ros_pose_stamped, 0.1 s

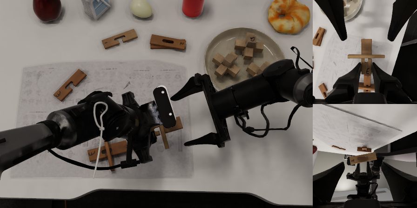R 261 -32 111, -22 81 -54, -95 -31 -8, 96. L 239 44 94, 19 -31 -93, -94 -32 -8, 27. Camera -1 26 859, 37 0 -93, 4 -100 1
right_pose: {position: {x: 0.2613, y: -0.0316, z: 0.1109}, orientation: {x: -0.720, y: 0.500, z: 0.366, w: 0.311}}
right_gripper: {position: 0.0963}
left_pose: {position: {x: 0.2386, y: 0.0437, z: 0.0938}, orientation: {x: 0.795, y: -0.577, z: 0.171, w: 0.074}}
left_gripper: {position: 0.0268}

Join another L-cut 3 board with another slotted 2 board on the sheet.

right_pose: {position: {x: 0.2638, y: -0.0536, z: 0.1300}, orientation: {x: -0.757, y: 0.457, z: 0.315, w: 0.345}}
right_gripper: {position: 0.0843}
left_pose: {position: {x: 0.2473, y: 0.0443, z: 0.0842}, orientation: {x: 0.796, y: -0.579, z: 0.156, w: 0.080}}
left_gripper: {position: 0.0154}
